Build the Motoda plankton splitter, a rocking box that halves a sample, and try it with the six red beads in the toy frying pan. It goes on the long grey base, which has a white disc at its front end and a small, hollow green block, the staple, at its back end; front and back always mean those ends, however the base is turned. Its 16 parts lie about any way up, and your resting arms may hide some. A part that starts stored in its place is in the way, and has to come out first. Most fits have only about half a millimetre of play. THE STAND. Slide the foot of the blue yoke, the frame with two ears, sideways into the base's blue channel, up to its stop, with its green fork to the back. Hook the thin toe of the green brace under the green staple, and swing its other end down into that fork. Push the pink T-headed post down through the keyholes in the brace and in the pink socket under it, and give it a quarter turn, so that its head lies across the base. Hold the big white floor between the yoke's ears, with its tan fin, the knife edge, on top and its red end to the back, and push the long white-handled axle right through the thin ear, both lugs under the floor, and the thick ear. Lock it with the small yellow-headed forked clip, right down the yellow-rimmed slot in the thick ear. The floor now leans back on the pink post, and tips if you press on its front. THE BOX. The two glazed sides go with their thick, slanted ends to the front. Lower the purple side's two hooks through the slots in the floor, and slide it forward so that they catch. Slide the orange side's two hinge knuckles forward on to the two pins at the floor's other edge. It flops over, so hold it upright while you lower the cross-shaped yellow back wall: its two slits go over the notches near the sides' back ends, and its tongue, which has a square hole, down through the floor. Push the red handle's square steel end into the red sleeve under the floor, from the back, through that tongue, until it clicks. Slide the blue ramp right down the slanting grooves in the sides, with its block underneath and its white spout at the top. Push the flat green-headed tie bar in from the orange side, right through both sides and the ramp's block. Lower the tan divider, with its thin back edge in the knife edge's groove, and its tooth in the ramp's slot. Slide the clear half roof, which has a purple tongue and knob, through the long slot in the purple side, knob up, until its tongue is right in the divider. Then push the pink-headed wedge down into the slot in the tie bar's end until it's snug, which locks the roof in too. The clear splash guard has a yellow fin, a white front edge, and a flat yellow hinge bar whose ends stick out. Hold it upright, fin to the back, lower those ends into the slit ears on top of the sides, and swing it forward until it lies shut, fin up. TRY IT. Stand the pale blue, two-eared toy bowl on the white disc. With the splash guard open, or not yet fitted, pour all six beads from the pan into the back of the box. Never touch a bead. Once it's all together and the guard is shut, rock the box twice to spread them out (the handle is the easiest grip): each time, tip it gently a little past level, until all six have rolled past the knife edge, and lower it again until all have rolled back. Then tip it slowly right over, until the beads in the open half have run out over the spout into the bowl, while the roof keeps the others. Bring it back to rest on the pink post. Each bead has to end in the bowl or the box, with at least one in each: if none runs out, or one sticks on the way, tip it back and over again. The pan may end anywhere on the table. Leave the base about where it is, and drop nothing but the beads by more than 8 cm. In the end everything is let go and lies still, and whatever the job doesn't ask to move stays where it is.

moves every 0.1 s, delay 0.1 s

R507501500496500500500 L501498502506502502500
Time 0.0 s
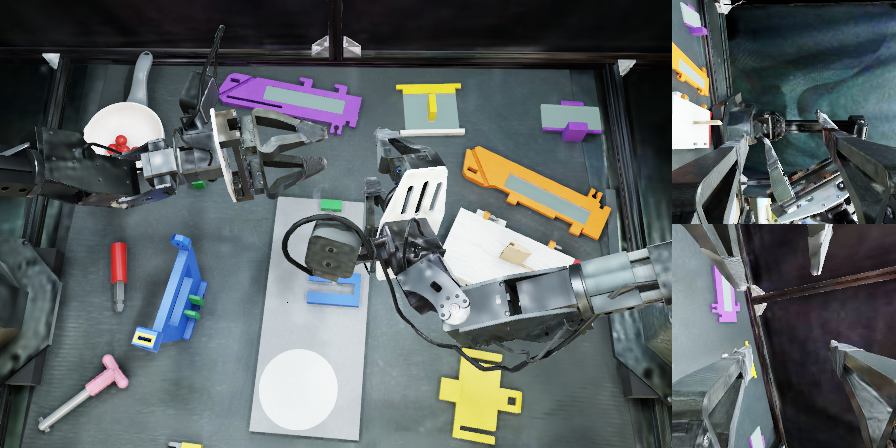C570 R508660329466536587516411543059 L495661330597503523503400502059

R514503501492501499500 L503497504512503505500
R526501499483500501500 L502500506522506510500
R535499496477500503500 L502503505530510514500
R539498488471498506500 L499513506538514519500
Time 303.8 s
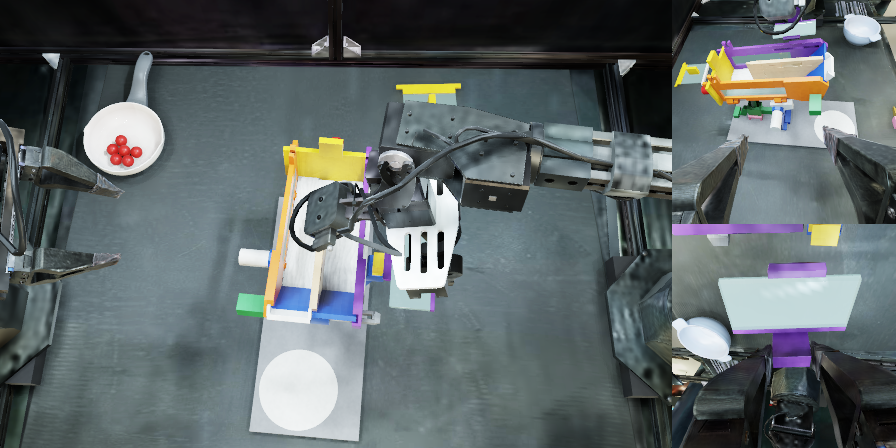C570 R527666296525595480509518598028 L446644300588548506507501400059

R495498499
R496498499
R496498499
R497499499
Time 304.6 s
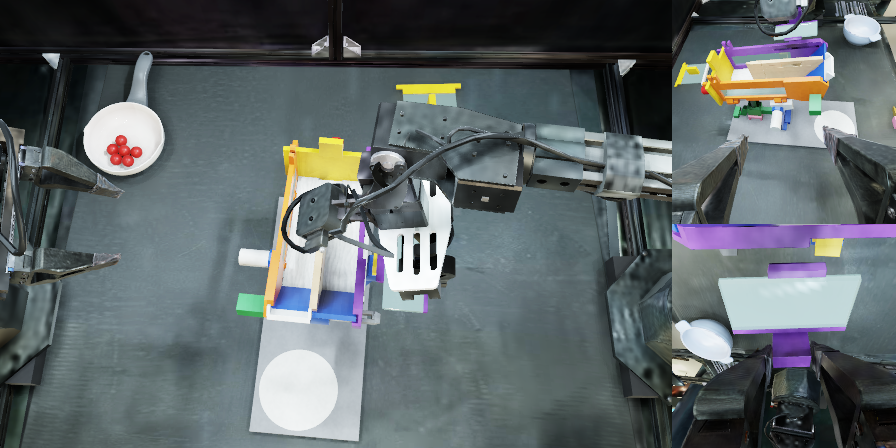C570 R525666296525595480509518598028 L446644300588548506507501400059

hold
R497500499500501500490
R495500499
R493499498
R493499497
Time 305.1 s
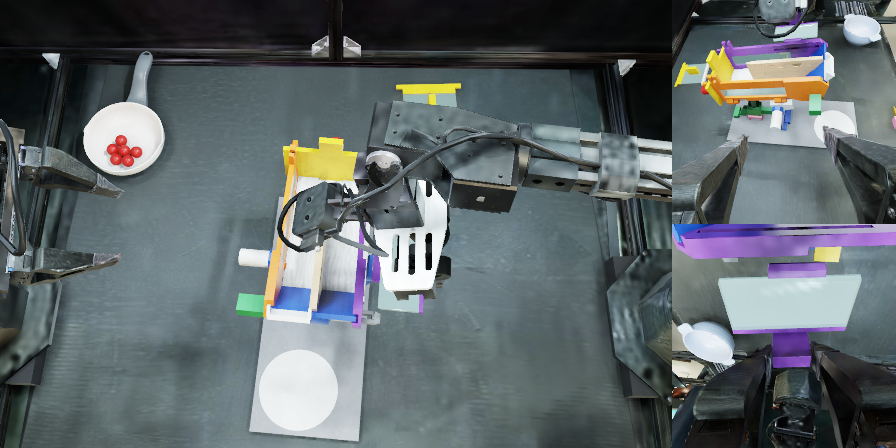C570 R524666296524595480510518598028 L446644300588548506507501400059

R496499498
hold
hold
hold
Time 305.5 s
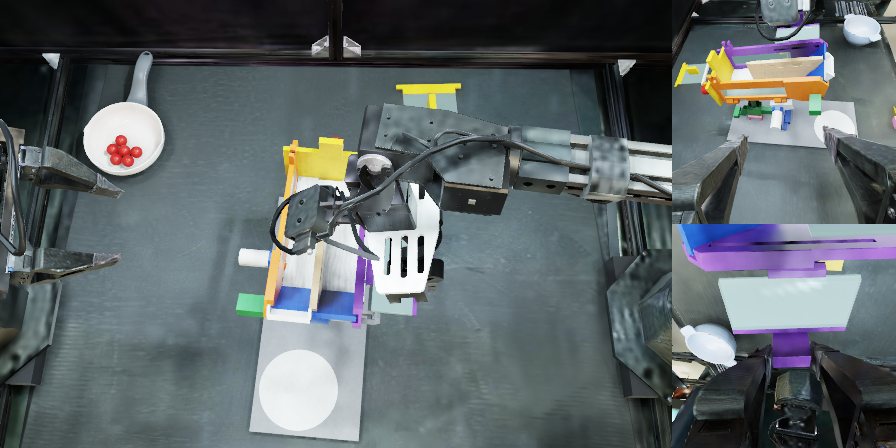C570 R523666295524595480510518598028 L446644300588548506507501400059

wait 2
R498500500500500499490
R496500501
R494500501
R493500501
R492500501
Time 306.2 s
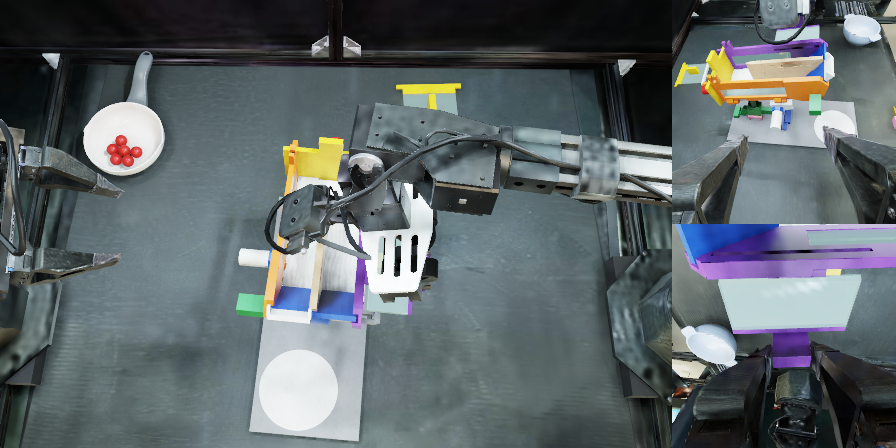C570 R521666295525595480510518598028 L446644300588548506507501400059

R492500501
R493499500
R493499501
R495499500
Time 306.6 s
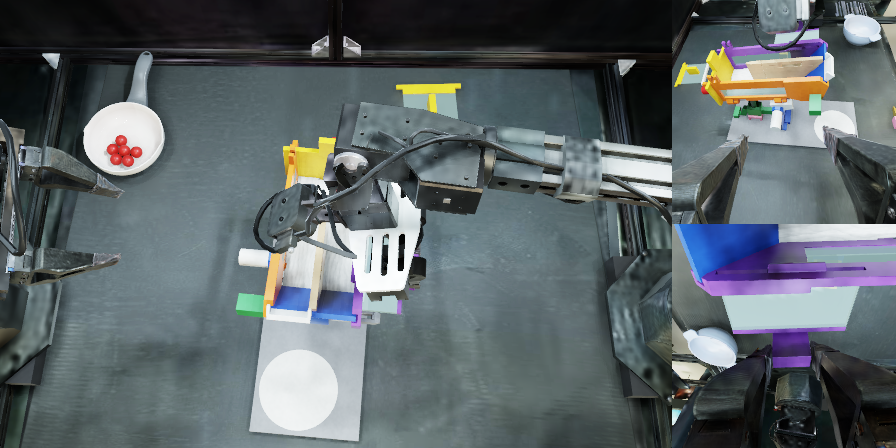C570 R518666296525595480510518598028 L446644300588548506507501400059

R497499500
hold
hold
hold
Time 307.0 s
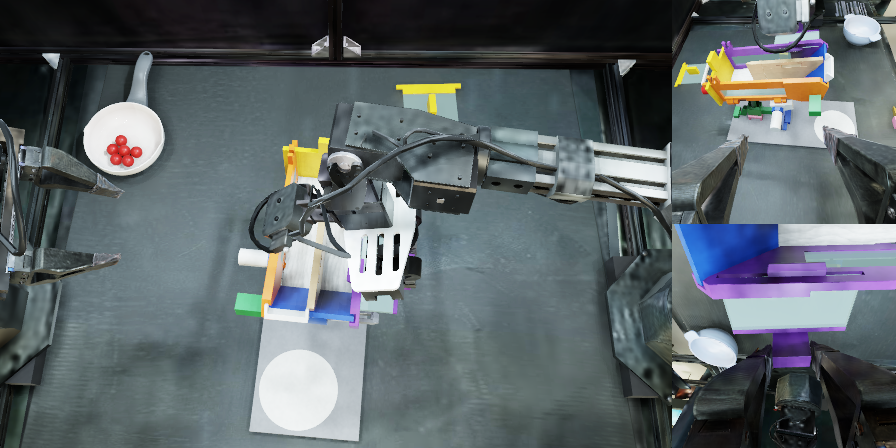C570 R518666296525595480510518598028 L446644300588548506507501400059

R494500500500500500508
R490499500
R487499501
R486499501
R487499501
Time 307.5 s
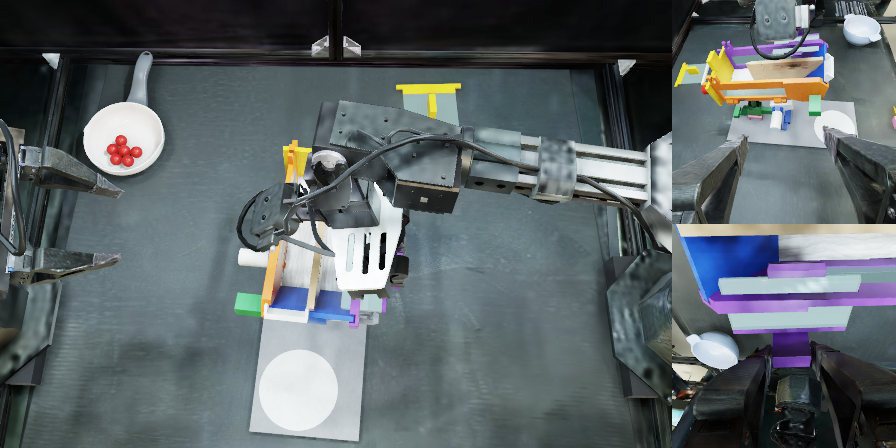C570 R514666296525595480510518598028 L446644300588548506507501400059

R488499500500501500500
R491499501
R493500501
R495499501
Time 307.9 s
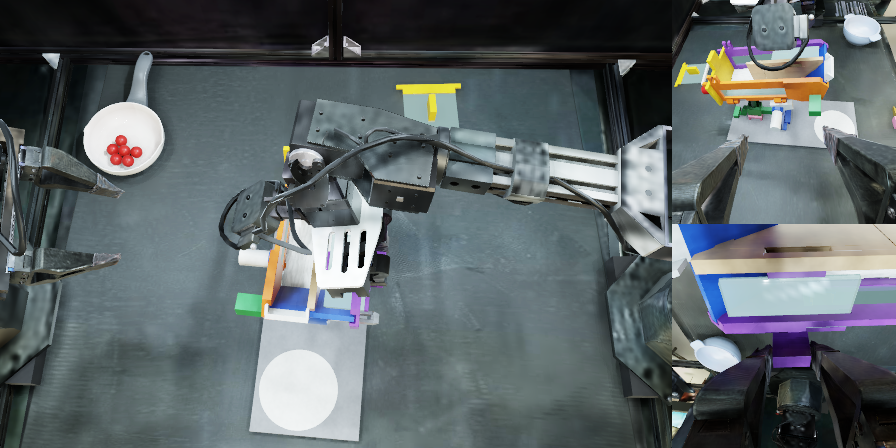C570 R510666296525595480511518598028 L446644300588548506507501400059

R495500500
R495499500
R495500500
R496500500
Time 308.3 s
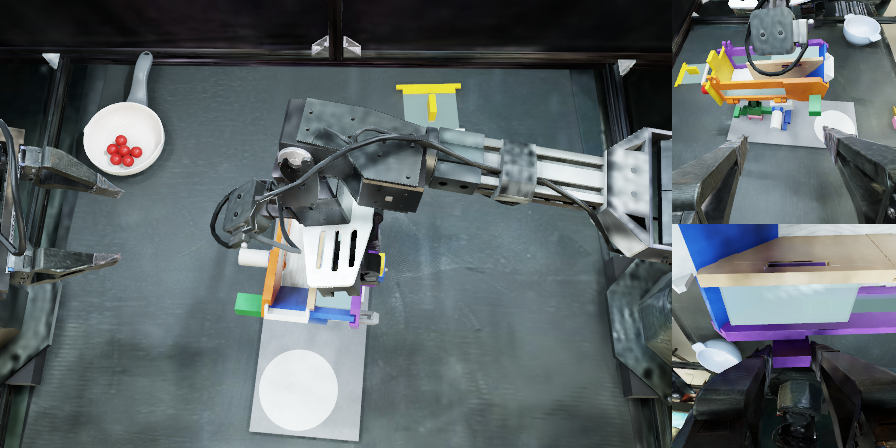C570 R508666297525595480511518598028 L446644300588548506507501400059

R496500501
R496500500500500501500
R496500500
R498500500
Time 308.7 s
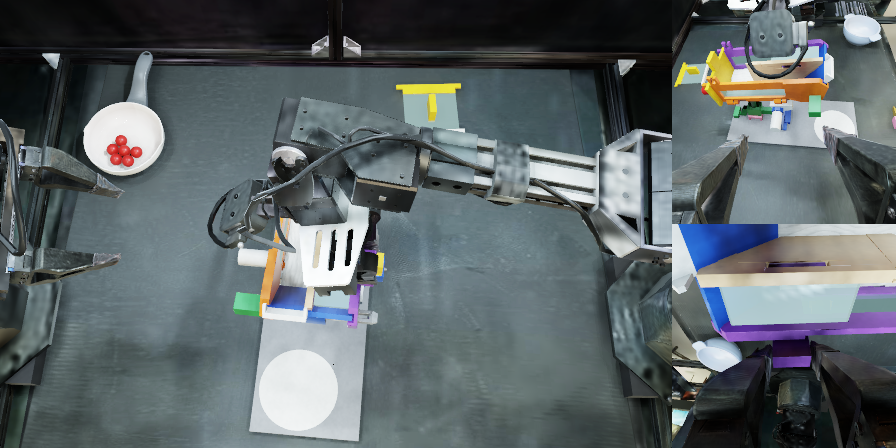C570 R507666297526594480511518598028 L446644300588548506507501400059

R500500500
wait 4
R498499500
R497500500
R494500501
R492501501500501504500
R491501501500501504500
R491501501500500505500
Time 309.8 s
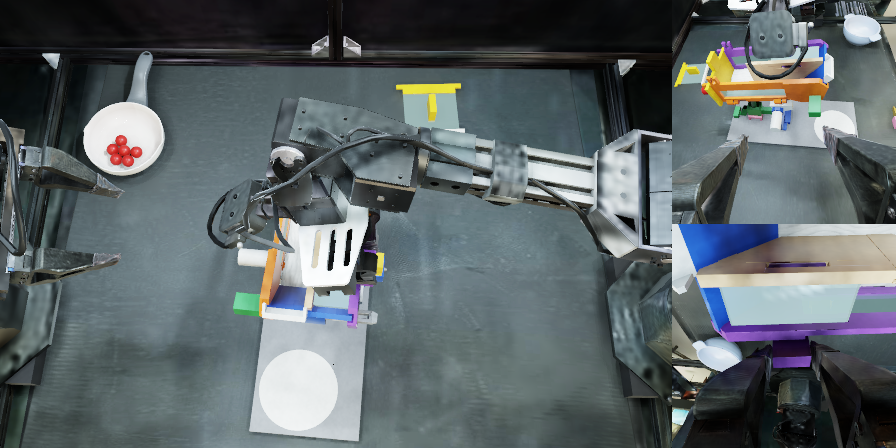C570 R507666297527594480511518598028 L446644300588548506507501400059

R495501500500500503500
R499500500500500501500
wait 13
R498500500500500501514 L505505494503504501500
R498500500500500501512 L509511489506509502500
R499500504500501501507 L518523477505513505500
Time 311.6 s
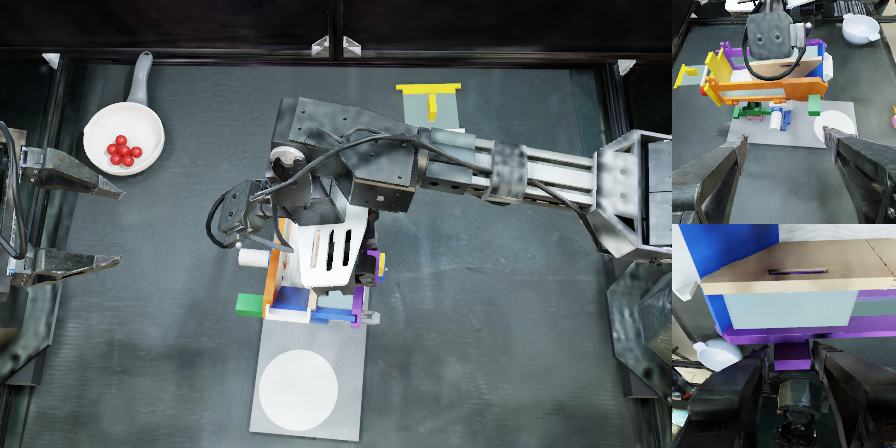C570 R507666297526594479511518598035 L447644299588548505504503400059

R500500507 L524532469502514507500
R499494508 L529541456496515509500
R497489508 L531546451492513510500
R497483510 L531547447486509510471
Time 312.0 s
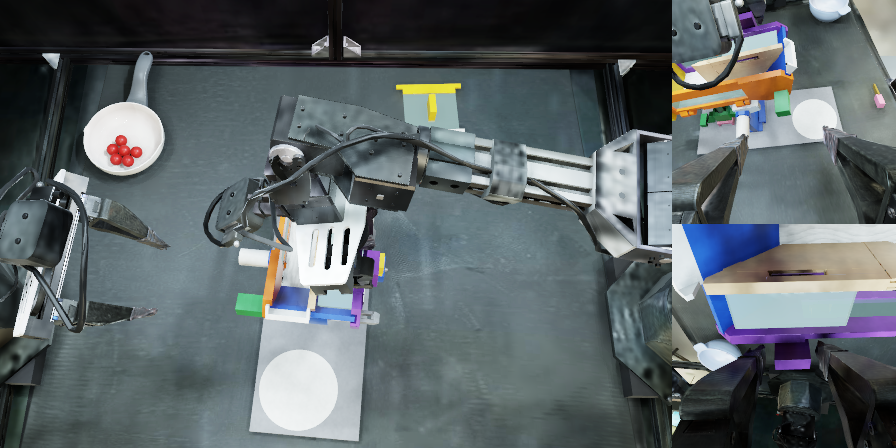C570 R506665297525595480511518598039 L456656287583556490487503401059

R497481511 L530546445483506509471
R498477511501502501500 L530545445482502508483
R499475511501503502500 L530544445482499508500
R504477510502502506500 L532550443487496504500
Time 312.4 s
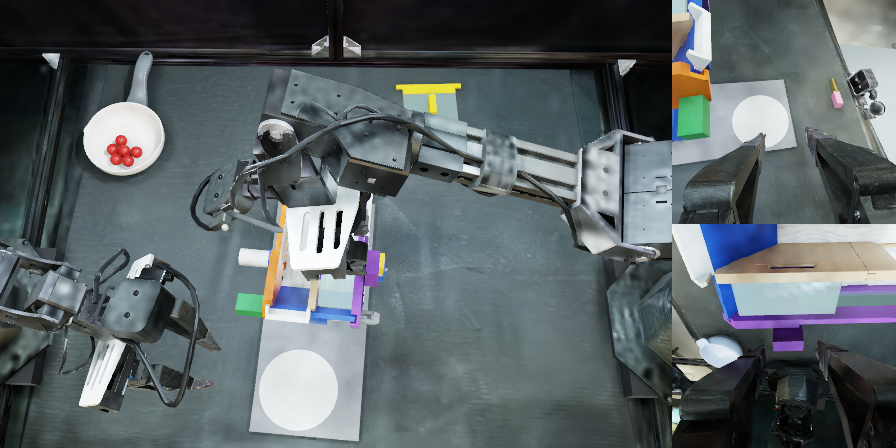C570 R504658299524595480510518598039 L466674268573563474481481404031

R510481510503501509500 L536554442492493500500
R514481508504501512500 L531549450499494496500
R516481507504502514500 L524544461505494495500
R518484506504502517500 L515542466511497491500
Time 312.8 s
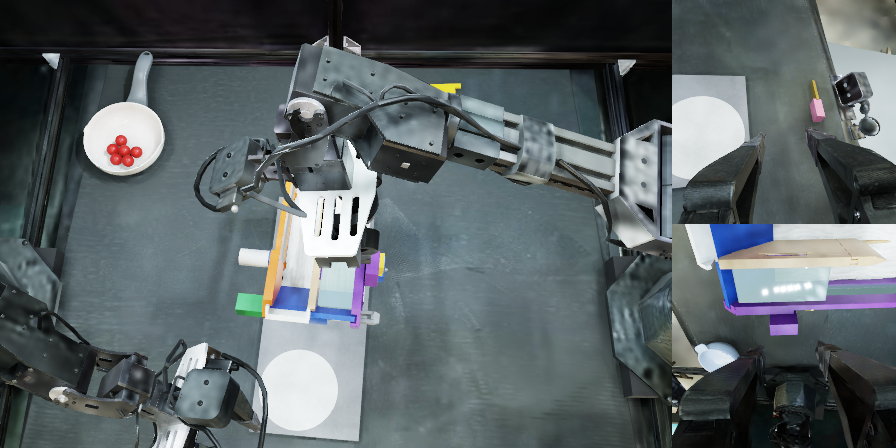C570 R506653300514598483509516598039 L476695249573563473486475404031

R520485506504502519500 L509540466515501487500
R524486505505503523500 L503527463515504483500
R526487505506503525500 L499515462514506482500
R529490505506503527500 L502503471507504487500
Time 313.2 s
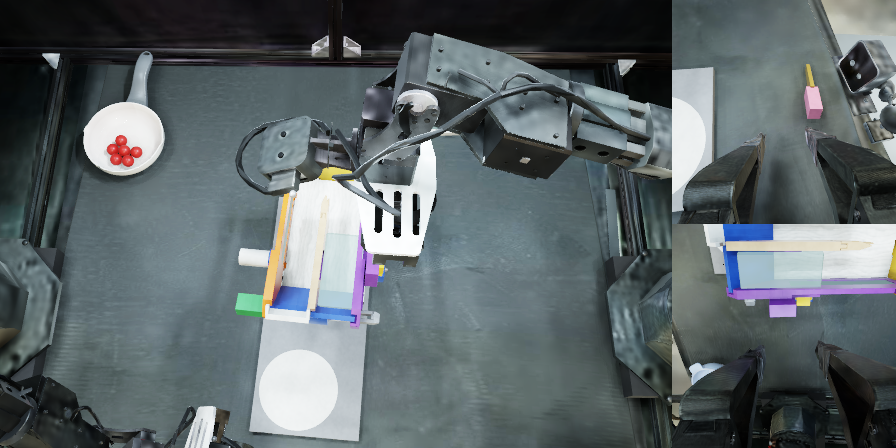C570 R512648300489599487507514599039 L478711237581556483482495402031

R530493505507503527500 L506498481501501492500
R532496503507503528500 L508494493498499496500
R532498501507503528500 L506491497497499497500
R532501500506503528500 L504490498498499498500
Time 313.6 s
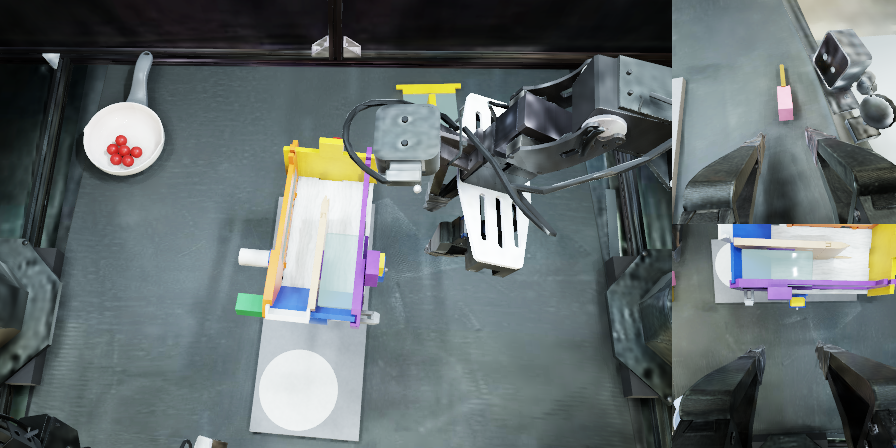C570 R521644300455589496506508599039 L478713231584551483479502402031

R531503498506503528500 L503490499498499498500
R530504499505503527500 L503490499
R529505500505503526500 L503490499
R524507500505502521500 L502491499
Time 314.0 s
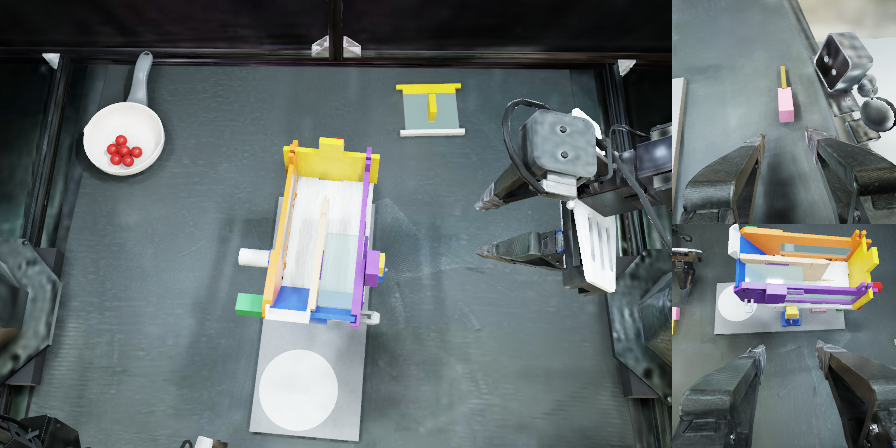C570 R532642299426567504508504600039 L478713231585550483480501402031

R520509501504502517500 L502492499
R513510501503501511500 L502493499
R509510501502501507500 L501496500
R504511502 L500498500
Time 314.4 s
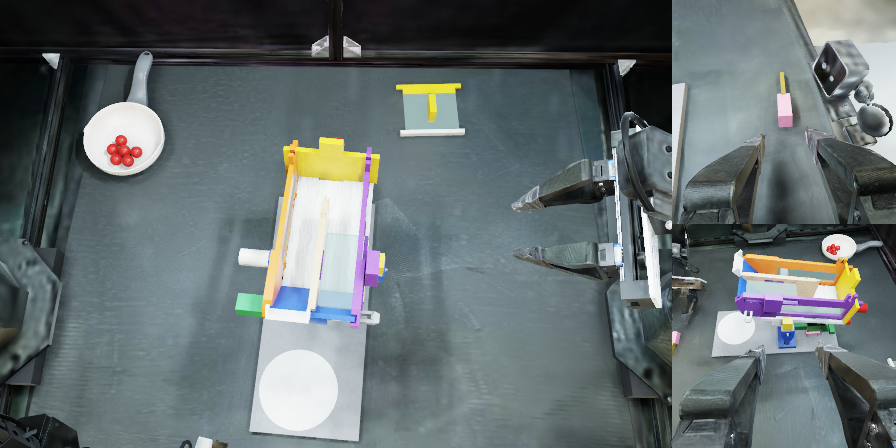C570 R539641299413548508510501600039 L479712230585549483480501402031

R501511502
R499511502
R498511502
R498511502
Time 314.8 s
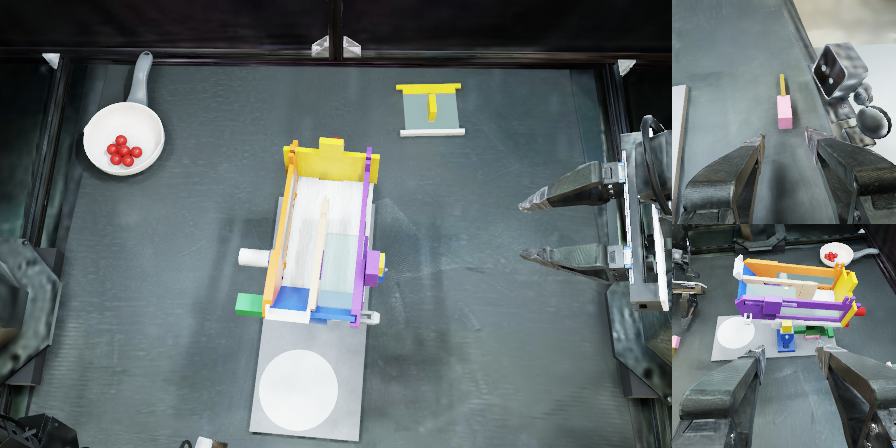C570 R540641298411545509510501600039 L479711230585549483480501402031

R498511502
R498509502
R499507501
R499503501
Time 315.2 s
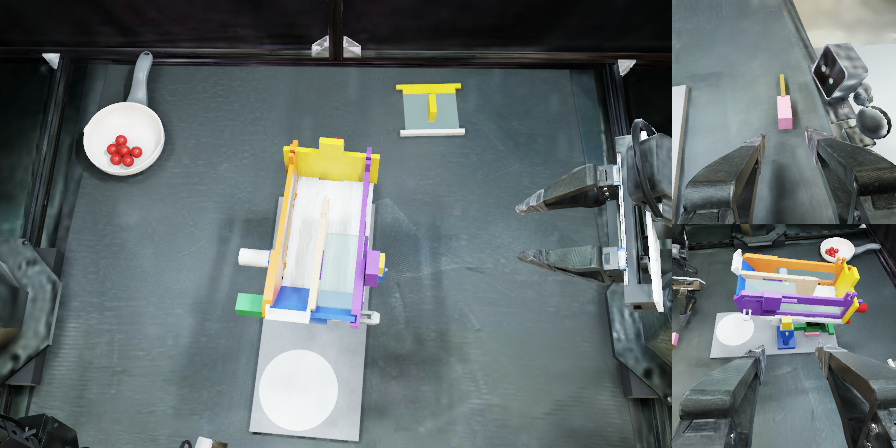C570 R540643299412547509510500599039 L479711230585549483480501402031

hold
hold
hold
hold
